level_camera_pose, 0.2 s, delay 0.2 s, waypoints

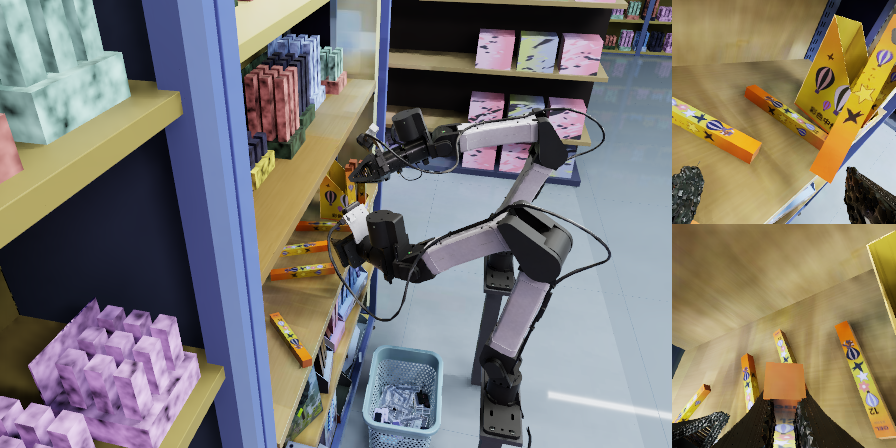R 40 621 1210, -91 37 -18, 10 62 78, 12. L 26 689 1060, -47 21 86, 81 -29 51, 78. Camera 783, 0 53 85, 100 0 0
R510655553409537482510562578012 L506672515453521586581471551078

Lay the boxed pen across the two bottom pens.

R509657551409536479509566574000 L511664525485496599598485514078
